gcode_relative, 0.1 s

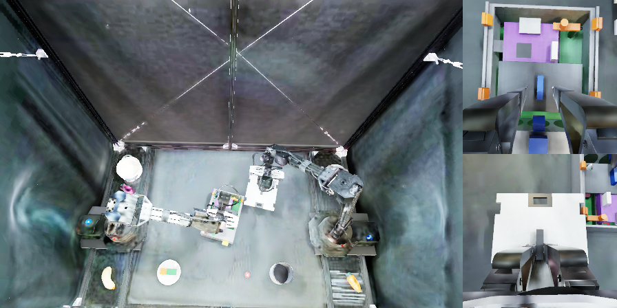R 180 -152 97, -46 10 -88, 19 98 1, 10. L 60 27 79, 44 -10 -89, -20 -98 1, 28. Camera -227 6 1251, 45 -1 -89, 2 -100 2

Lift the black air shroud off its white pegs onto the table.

T1 G91 G1 X1.6 Y-5.3 Z-10.2 A0.0 B0.0 C0.0 S0.0
T2 G91 G1 X-0.2 Y0.4 Z-0.3 A0.0 B0.0 C0.0 S28.0
